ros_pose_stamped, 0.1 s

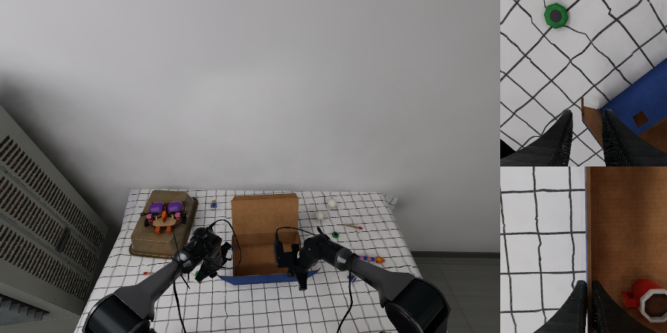R 223 -93 87, -1 22 -98, 100 7 0, 3. L 223 165 121, 4 -1 -100, 80 -60 4, 22. Camera -67 48 936, 69 1 -73, 1 -100 0
right_pose: {position: {x: 0.2233, y: -0.0928, z: 0.0866}, orientation: {x: -0.677, y: -0.728, z: -0.076, w: 0.081}}
right_gripper: {position: 0.0025}
left_pose: {position: {x: 0.2229, y: 0.1647, z: 0.1212}, orientation: {x: 0.895, y: 0.446, z: 0.013, w: 0.013}}
left_gripper: {position: 0.0218}

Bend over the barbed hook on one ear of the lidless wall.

right_pose: {position: {x: 0.2203, y: -0.0962, z: 0.0767}, orientation: {x: -0.679, y: -0.726, z: -0.067, w: 0.079}}
right_gripper: {position: 0.0000}
left_pose: {position: {x: 0.2179, y: 0.1673, z: 0.1171}, orientation: {x: 0.891, y: 0.453, z: 0.007, w: 0.005}}
left_gripper: {position: 0.0221}
